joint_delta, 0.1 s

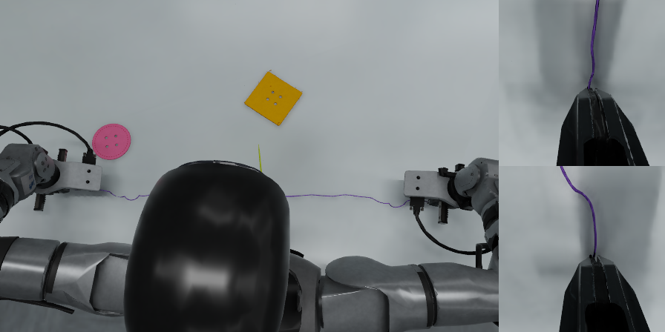R joints -41 -93 70 14 15 -7 51, 189 -366 16, -1 0 -100, 100 -9 -1, 0. L joints -18 113 -53 -9 -14 5 -41, 150 364 17, -1 11 -99, -99 -10 0, 0. Camera 24 -16 728, 28 2 -96, 9 -100 0

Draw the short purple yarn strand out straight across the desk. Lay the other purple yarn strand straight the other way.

R500500500500500500500512 L498497502502502501492512
